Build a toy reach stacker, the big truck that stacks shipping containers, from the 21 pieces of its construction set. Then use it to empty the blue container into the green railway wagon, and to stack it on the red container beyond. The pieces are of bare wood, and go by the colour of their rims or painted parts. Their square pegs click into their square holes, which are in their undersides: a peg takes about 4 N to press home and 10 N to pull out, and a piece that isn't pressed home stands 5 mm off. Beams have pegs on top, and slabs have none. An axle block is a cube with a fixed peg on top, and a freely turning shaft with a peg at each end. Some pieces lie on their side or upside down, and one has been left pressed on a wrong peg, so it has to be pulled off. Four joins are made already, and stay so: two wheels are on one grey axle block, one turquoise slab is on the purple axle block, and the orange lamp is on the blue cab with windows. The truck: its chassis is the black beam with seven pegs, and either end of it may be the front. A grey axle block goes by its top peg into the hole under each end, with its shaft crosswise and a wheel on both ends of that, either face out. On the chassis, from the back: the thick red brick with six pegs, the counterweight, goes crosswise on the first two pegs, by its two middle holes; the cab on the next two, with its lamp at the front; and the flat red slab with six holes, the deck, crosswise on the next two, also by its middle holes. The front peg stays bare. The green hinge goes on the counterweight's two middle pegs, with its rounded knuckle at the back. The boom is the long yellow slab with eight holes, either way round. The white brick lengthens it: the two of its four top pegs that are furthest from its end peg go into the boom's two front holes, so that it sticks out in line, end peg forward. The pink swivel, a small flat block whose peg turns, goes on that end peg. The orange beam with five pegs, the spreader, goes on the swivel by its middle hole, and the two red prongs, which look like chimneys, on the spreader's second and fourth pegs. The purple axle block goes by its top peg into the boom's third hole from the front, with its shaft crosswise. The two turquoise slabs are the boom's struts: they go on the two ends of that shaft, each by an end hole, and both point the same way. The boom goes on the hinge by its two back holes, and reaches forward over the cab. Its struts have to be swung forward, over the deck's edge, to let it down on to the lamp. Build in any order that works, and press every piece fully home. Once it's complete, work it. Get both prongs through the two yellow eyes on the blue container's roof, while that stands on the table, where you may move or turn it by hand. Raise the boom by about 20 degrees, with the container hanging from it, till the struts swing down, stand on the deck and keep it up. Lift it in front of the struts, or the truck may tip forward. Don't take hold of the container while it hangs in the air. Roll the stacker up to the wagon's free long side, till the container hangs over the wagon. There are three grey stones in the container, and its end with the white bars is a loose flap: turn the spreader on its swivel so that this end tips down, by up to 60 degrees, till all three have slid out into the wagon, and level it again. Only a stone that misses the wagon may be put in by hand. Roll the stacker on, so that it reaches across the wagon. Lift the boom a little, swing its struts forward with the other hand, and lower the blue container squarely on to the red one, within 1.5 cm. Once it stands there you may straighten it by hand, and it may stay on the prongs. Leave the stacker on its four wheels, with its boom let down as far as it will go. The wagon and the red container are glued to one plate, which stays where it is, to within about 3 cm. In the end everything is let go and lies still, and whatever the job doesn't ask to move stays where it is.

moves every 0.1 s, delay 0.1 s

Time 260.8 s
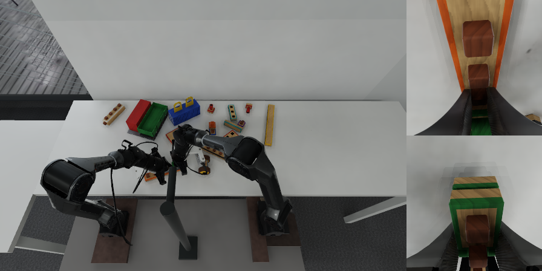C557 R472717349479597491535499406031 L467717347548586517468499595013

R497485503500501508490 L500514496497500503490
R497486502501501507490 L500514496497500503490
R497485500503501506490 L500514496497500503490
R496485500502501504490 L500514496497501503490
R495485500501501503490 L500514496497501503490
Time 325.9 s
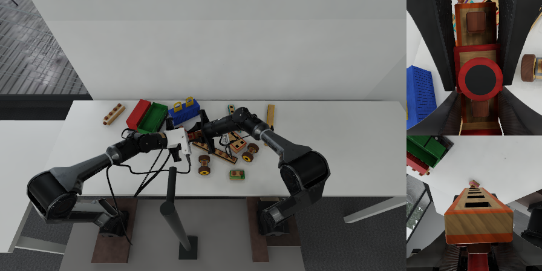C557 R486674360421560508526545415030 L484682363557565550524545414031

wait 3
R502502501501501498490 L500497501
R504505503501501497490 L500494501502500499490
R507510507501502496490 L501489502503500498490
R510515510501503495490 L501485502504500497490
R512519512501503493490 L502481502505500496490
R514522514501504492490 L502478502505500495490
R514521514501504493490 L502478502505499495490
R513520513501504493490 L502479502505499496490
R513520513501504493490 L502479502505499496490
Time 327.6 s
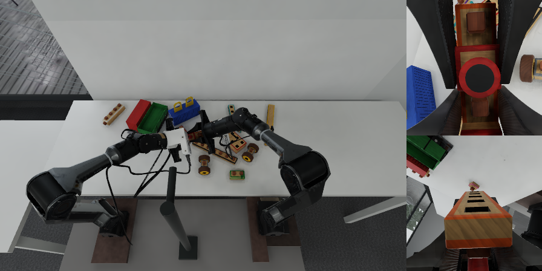C557 R487675360421561508525545414031 L484682362557565550524545414031

R500499500 L500500502
R499497499501500500490 L499502502500500501490
R498495498501499501490 L499504502
R497494497 L499506502
R498494497 L499506502
R498494497 L499506502
R499497499 L499504501
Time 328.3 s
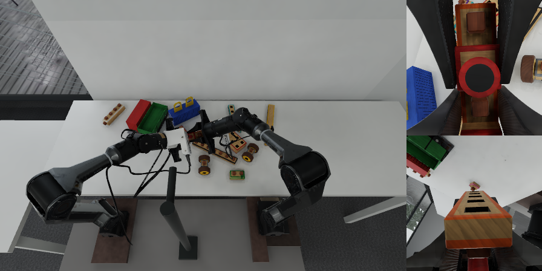C557 R487675360421561509525545414031 L484682363557565550524545414031

R500500501501500500490 L499502501
L499502501
L499503501
L499503501
L499503501
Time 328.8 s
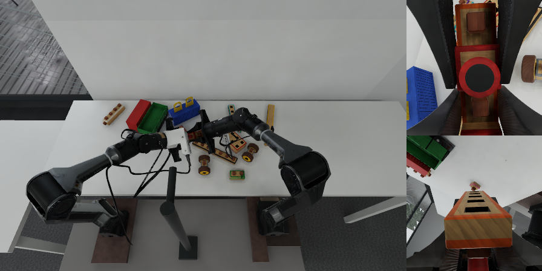C557 R487674360421560509525546415031 L484682363557565551524546414031

L499503501
L499503501
L499503501
L499503501
L499502501
L500502500
L500502500
L500502500
L500503500
R500500499500500500522 L500502500
R500499499500500500522
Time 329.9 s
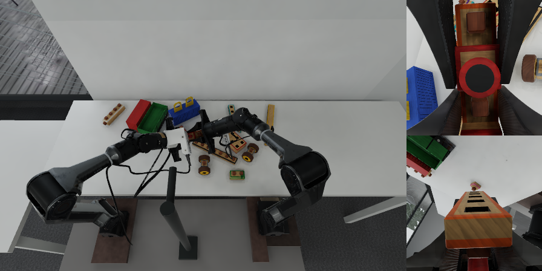C557 R487675360421561509525546415034 L484682363557565551524546414031

R500499500500500500518
R498496501 L500504498
R498495501 L500504498
R498495501 L499504498
R498495501 L500504499
R505491501 L500504499
R512487499 L500503499
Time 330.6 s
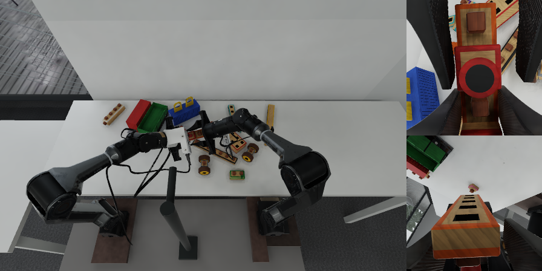C557 R487675360421561509525545415051 L484681363557565551524547415031

R522481497 L500503499
R530476495 L500502499
R522483495 L486507498496494500490
R511491496 L472511498492488500490
R504498497 L471509499493489500490
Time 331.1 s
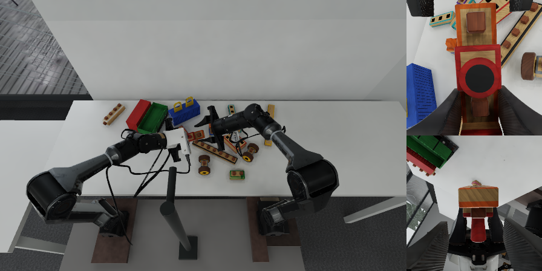C557 R495668359421561510525546415051 L481684362554567551528543414031

R502499498 L467507499492488500490
L463508497491486501490
L469508496492488501490
L466510496491488501490
L463511496490486501490
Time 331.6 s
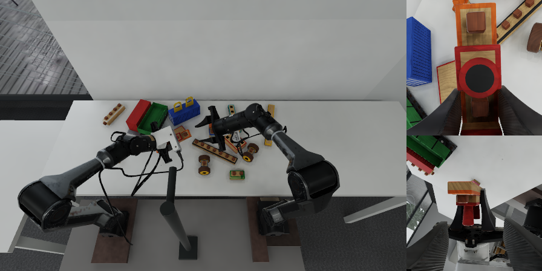C557 R496668359421561509525546415051 L468688362544573552543533416031

L469509496492489501490
L467511496491488501490
L463513495490487501490
L468512495491489501490
L467513494489488501490
